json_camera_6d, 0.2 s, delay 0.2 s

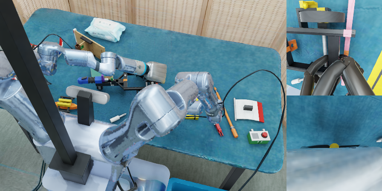R 23 68 1220, -6 34 94, -100 0 -6, 15, tips -5 100 108, -24 112 138, -25 80 84, -39 82 69, -57 80 62. L 39 -65 1294, -21 58 79, 98 9 20, 20, tips 25 95 111, 55 112 138, 46 80 85, 53 84 62, 67 80 48. Camera 1058, 1 -59 -80
{"right": {"position": [0.023, 0.068, 1.220], "rotation": [0.016, 0.939, -0.342, -0.998, -0.004, -0.058], "gripper": 0.015, "thumb": [-0.005, 0.100, 0.108], "index": [-0.024, 0.112, 0.138], "middle": [-0.025, 0.080, 0.084], "ring": [-0.039, 0.082, 0.069], "little": [-0.057, 0.080, 0.062]}, "left": {"position": [0.039, -0.065, 1.294], "rotation": [-0.047, -0.810, 0.584, 0.976, 0.087, 0.200], "gripper": 0.020, "thumb": [0.025, 0.095, 0.111], "index": [0.055, 0.112, 0.138], "middle": [0.046, 0.080, 0.085], "ring": [0.053, 0.084, 0.062], "little": [0.067, 0.080, 0.048]}}

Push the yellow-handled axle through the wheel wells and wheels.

{"right": {"position": [0.022, 0.057, 1.227], "rotation": [0.016, 0.941, -0.337, -0.998, -0.004, -0.058], "gripper": 0.000, "thumb": [-0.005, 0.100, 0.108], "index": [-0.024, 0.112, 0.138], "middle": [-0.025, 0.080, 0.084], "ring": [-0.039, 0.082, 0.069], "little": [-0.057, 0.080, 0.062]}, "left": {"position": [0.040, -0.064, 1.293], "rotation": [-0.045, -0.810, 0.585, 0.977, 0.088, 0.197], "gripper": 0.000, "thumb": [0.025, 0.094, 0.112], "index": [0.055, 0.111, 0.138], "middle": [0.046, 0.080, 0.085], "ring": [0.053, 0.084, 0.062], "little": [0.067, 0.080, 0.048]}}
